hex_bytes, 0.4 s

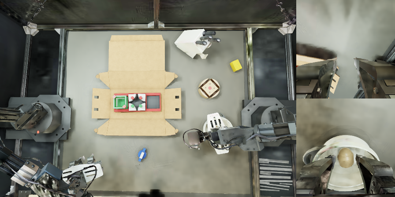R 260 834 -53, 15 99 3, -22 0 98, 41. L -250 739 -150, -7 97 24, -97 0 -25, 29. Camera 860, -3 99 10, 100 3 0

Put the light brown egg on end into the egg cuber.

7F87FE8007ED7FB7FFB2480080080080080080091F
